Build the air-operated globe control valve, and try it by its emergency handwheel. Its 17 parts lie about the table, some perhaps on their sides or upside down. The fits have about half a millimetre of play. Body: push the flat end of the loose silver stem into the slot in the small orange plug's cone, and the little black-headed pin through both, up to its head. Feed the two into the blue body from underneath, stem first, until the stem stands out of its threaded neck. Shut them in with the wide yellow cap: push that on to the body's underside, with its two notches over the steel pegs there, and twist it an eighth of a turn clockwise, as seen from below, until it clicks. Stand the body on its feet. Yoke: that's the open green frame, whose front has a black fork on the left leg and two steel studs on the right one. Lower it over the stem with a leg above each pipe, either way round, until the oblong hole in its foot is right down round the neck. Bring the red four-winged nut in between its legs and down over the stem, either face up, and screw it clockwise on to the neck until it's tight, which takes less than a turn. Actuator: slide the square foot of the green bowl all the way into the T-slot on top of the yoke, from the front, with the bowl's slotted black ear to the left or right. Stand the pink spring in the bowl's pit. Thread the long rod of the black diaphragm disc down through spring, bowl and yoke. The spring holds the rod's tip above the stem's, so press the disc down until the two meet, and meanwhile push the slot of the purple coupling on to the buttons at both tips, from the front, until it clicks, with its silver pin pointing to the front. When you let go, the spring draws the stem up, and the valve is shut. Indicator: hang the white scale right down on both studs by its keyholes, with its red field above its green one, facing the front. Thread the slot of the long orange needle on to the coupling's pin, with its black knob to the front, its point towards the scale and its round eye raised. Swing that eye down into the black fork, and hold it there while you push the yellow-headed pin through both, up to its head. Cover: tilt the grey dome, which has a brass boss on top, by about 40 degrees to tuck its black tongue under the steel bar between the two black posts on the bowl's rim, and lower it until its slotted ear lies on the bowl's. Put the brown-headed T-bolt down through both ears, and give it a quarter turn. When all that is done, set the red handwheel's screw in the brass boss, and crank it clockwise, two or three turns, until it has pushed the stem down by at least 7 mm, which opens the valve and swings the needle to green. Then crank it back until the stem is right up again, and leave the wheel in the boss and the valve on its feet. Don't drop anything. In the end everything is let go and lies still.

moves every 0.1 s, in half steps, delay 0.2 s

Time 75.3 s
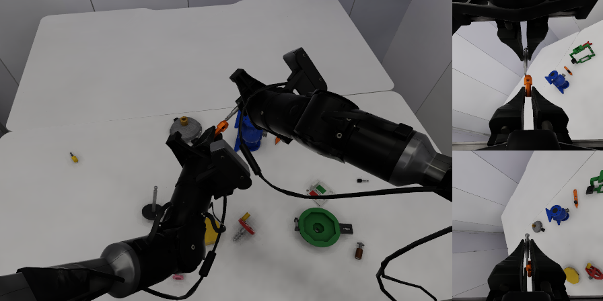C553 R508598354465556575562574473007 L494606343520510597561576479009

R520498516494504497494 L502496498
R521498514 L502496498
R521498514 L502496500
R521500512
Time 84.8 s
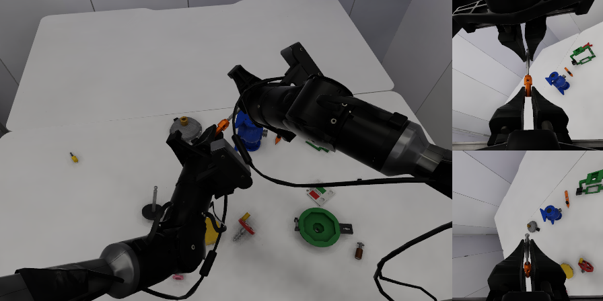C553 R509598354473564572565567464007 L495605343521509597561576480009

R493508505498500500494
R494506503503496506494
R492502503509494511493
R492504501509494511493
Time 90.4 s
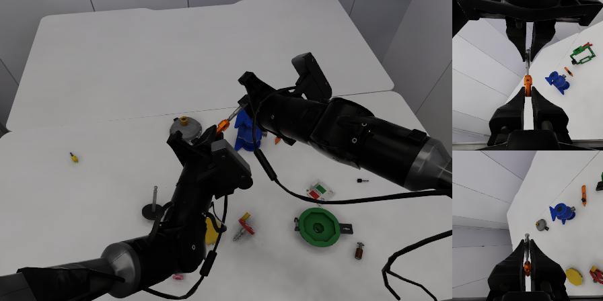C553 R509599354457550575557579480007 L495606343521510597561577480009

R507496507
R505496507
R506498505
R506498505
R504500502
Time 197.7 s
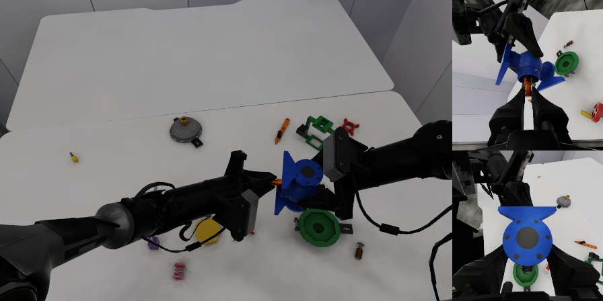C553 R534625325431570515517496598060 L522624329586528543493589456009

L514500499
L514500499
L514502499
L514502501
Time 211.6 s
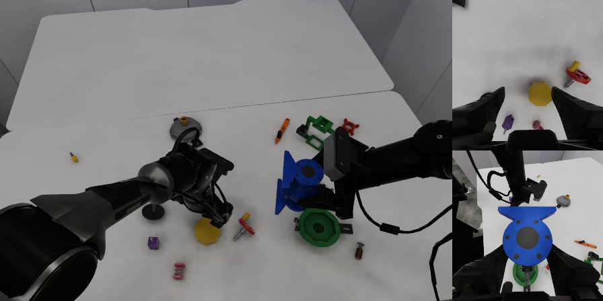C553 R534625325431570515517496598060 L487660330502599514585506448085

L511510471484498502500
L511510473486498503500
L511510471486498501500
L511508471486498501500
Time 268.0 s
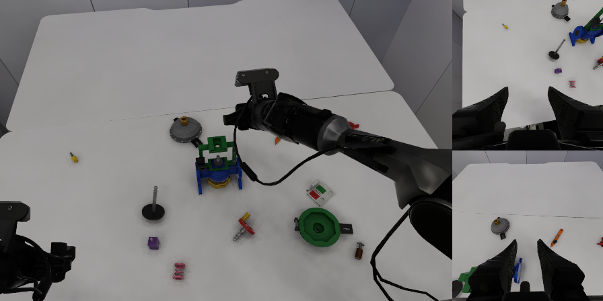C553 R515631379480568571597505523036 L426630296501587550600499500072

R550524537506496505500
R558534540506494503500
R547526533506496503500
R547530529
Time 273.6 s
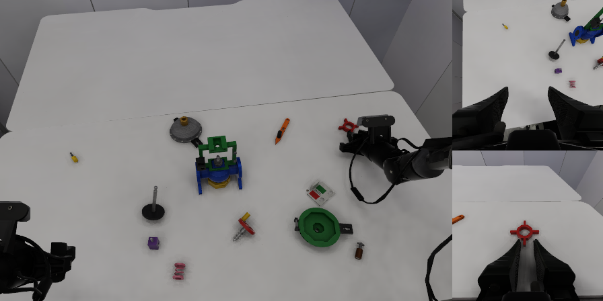C553 R590669395490550586599500511021 L426630296501587550600499500072

R491494507
R491494507
R491496505
R494496503
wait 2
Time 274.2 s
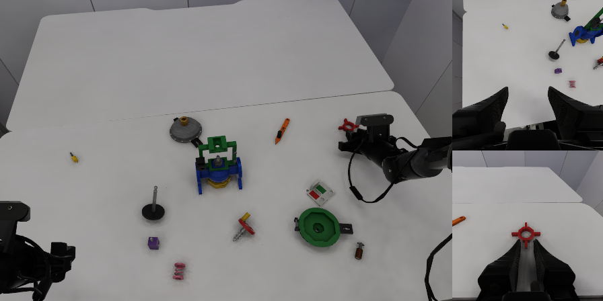C553 R589669396490549586599500512021 L426630296501587550600499500072

hold
hold
R500500500500500500478
R500500500500500500478
R500500500500500500493
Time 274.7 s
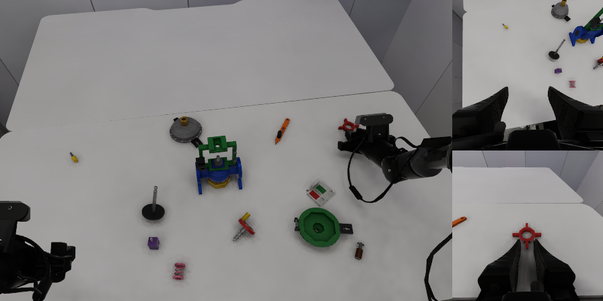C553 R589668396489549586599500512014 L426630296501587550600499500072

R500502500
R500502500
R500502500
hold
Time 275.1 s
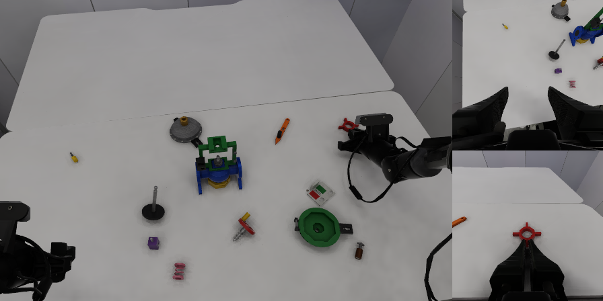C553 R589668396489549586599499512004 L426630296501587550600499500072

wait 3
R501460488504500500497
R504418478508500499497
R499380494516500500497
R492360515524500499497
R484360522528498499497
R476358522528496499497
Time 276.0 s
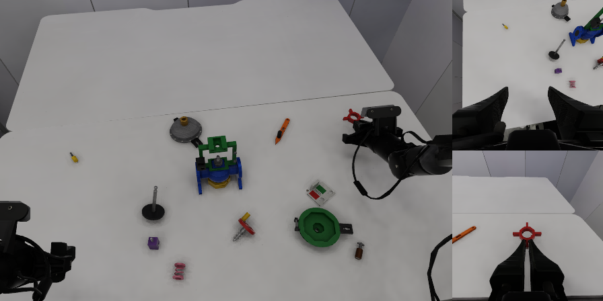C553 R589653396490542590599498512004 L426630296501587550600499500072

R466356515528496499497
R459356508528496501497
R437370491522492500497
R420382478518488502497
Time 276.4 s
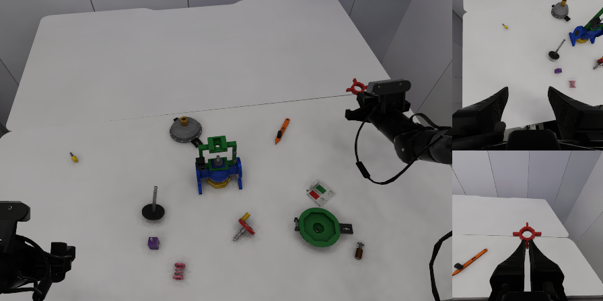C553 R584633399488529595599495514004 L426630296501587550600499500072

R415416467510486503497
R420448459504486502497
R426472456498488502497
R451488467496492502497
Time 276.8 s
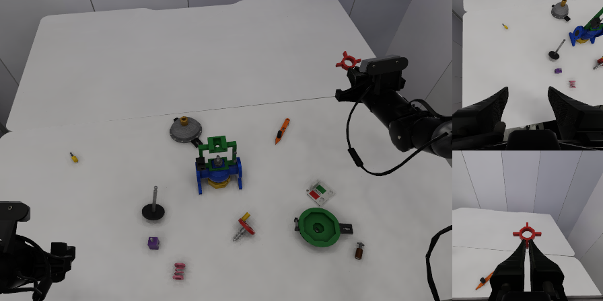C553 R569614396479518596597494522004 L426630296501587550600499500072

R451492465496492502497
R444494458496490502497
R433494449494488501497
R448494460494490501497
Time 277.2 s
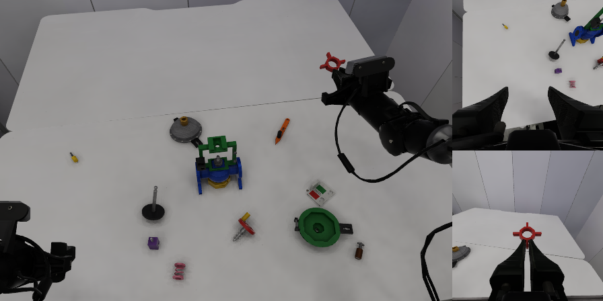C553 R559612391473520594596495528004 L426630296501587550600499500072

R452500457494490501496
R449504450492488501497
R440508441490488501497
R454506455492490501496
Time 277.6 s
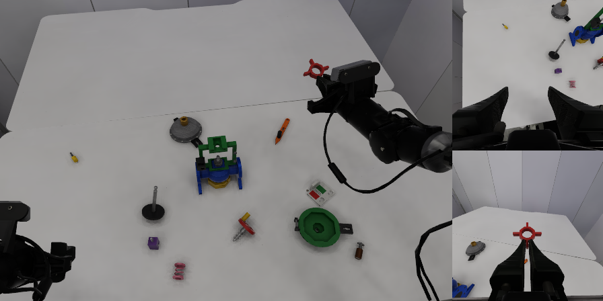C553 R551612385467522592594496534004 L426630296501587550600499500072

R457508453492490501496
R455512445492488501496
R446516436490486499496
R459512449492490499496
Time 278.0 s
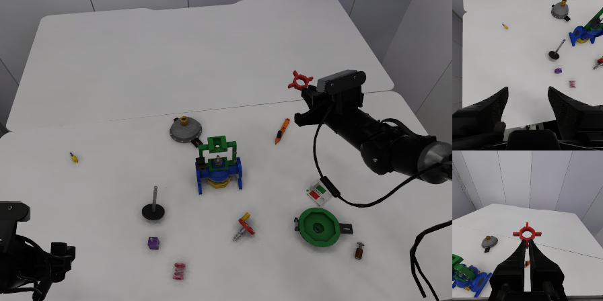C553 R540614376460526588591497542004 L426630296501587550600499500072

R463514448490490499496
R460518442490490499496
R453522431488486499496
R465516448490490499496
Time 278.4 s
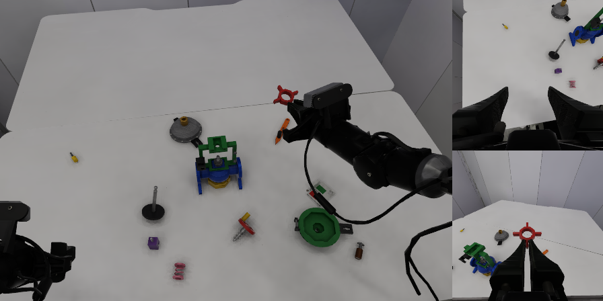C553 R533616368455529584588499548004 L426630296501587550600499500072

R469516447490490497496
R466520440490488497496
R457526429488486497496
R470520445490490497496
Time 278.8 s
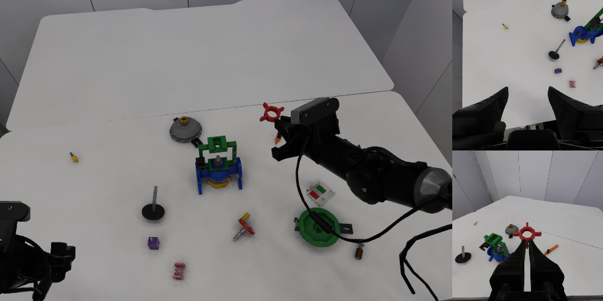C553 R526619359449534579584500554004 L426630296501587550600499500072

R472522445490488497496
R468526440490486495496
R461532432488484495496
R470526445490488495496
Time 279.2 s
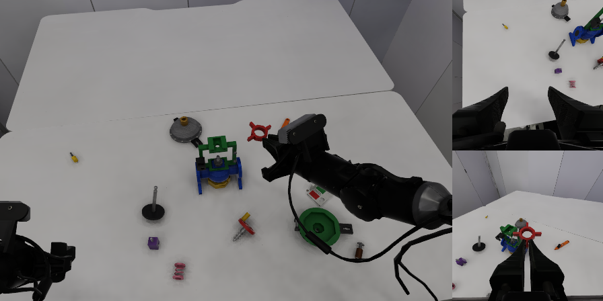C553 R520622350444539573580502560004 L426630296501587550600499500072

R466534460490490495496
R457544471491488493496
R450554475491486491496
R463540484495490493496
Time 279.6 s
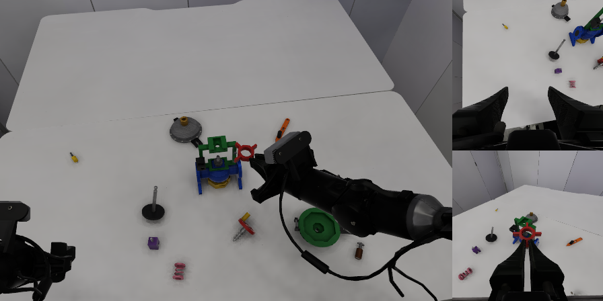C553 R512628340439545565574503567004 L426630296501587550600499500072

R470532501496494496496
R474526513500498496496
R474524519
R478520518502498498496
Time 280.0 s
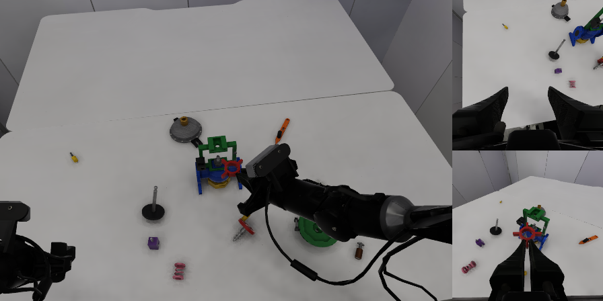C553 R506636339438550561571502570004 L426630296501587550600499500072

R482514516
R487510513
R487506511
R487506511502498500496
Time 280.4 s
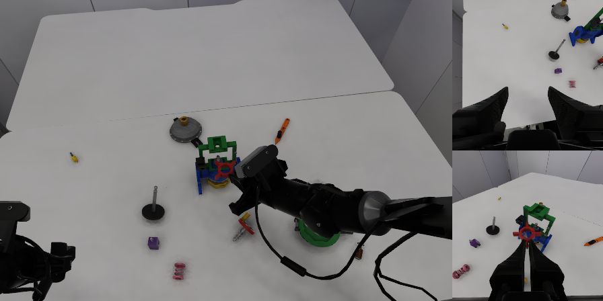C553 R504640341439551560571501571004 L426630296501587550600499500072

R487506511
R487506509
R491504507
R494498503
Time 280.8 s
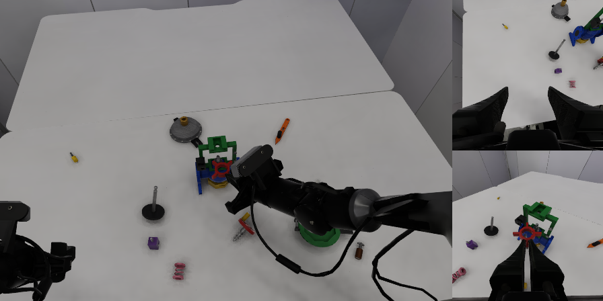C553 R502642343439552560571501571004 L426630296501587550600499500072

R496494502
R496492502
R496492502
R496492502
R496494502
R498496502
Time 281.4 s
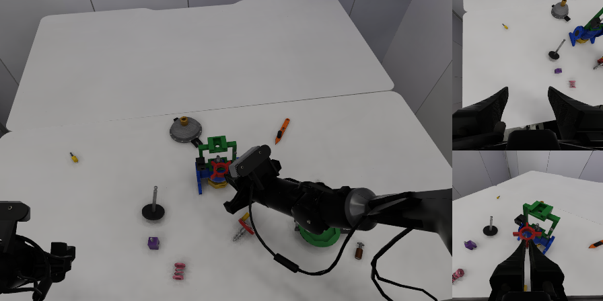C553 R501642343439551560571501571004 L426630296501587550600499500072

hold
hold
hold
hold
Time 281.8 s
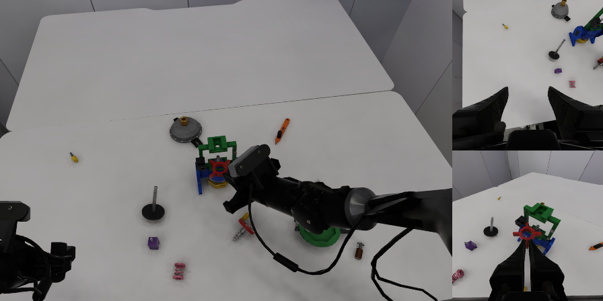C553 R501642344438551560570500571004 L426630296501587550600499500072

R500502516
R501502532
R499502546
R501504550
R503508545
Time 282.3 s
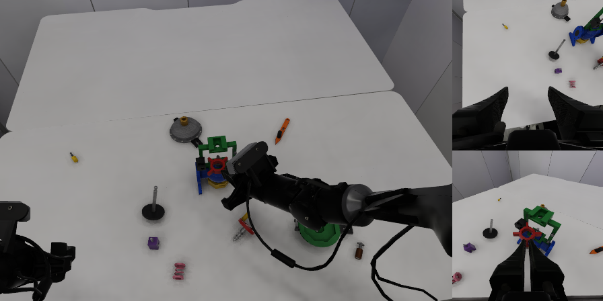C553 R500641346437549560569500572004 L426630296501587550600499500072

R504512537494500495496
R508512523494502495496
R509518513496502496496
R507524507
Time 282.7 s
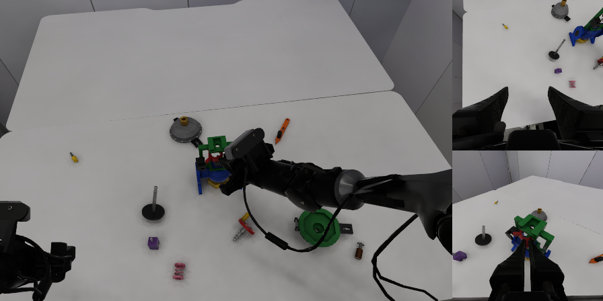C553 R498641353437549560569500573004 L426630296501587550600499500072

R507528507
R507524507
R507518507
R507518507
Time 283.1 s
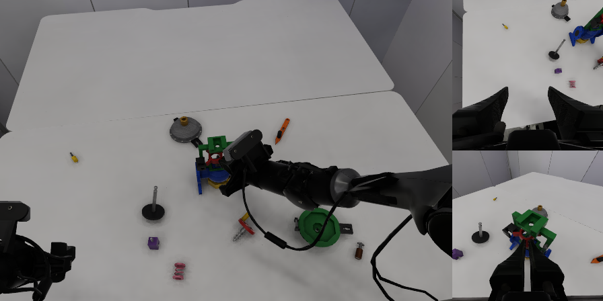C553 R498644354437551559568499573004 L426630296501587550600499500072

R510516505
R510514503
R510514501
R510514501
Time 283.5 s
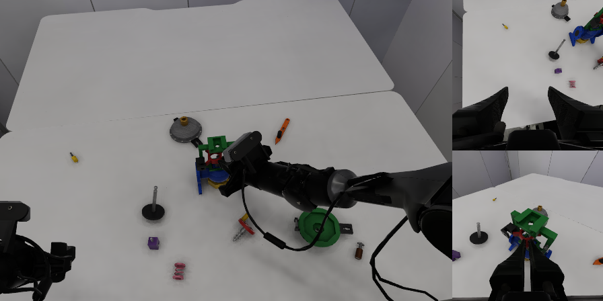C553 R498645354437549560568499573004 L426630296501587550600499500072

R510514501
R510514501
R510514501
R508512499
R506506499
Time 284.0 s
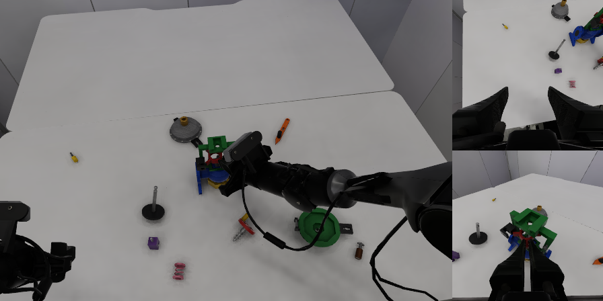C553 R498646355437550560569500572004 L426630296501587550600499500072

hold
hold
hold
hold
hold
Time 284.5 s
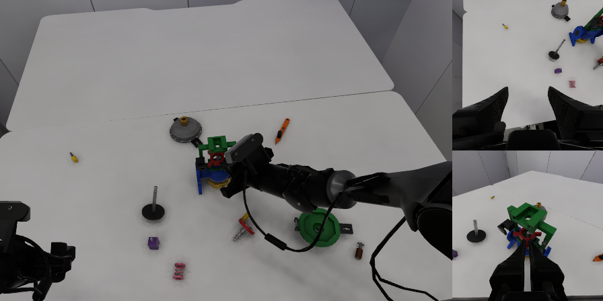C553 R499648355438551560569500572004 L426630296501587550600499500072

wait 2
R500498500
R500502500
R500504500
R500506500
R500506502
R500508502
R498508502
R498506500
R498506500
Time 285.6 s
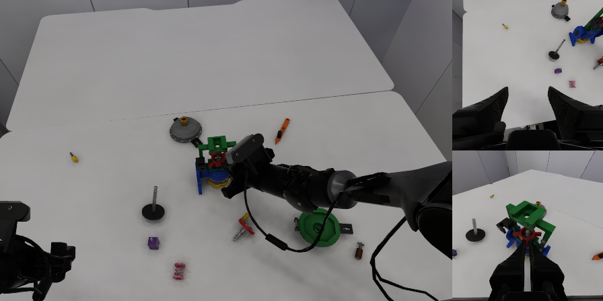C553 R500648355439552560570500572004 L426630296501587550600499500072

R498504500
R498504502
R498506502
R498504500
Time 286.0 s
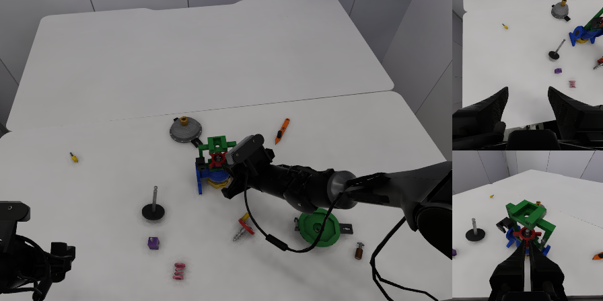C553 R500648354438551560570500572004 L426630296501587550600499500072

hold
hold
hold
hold
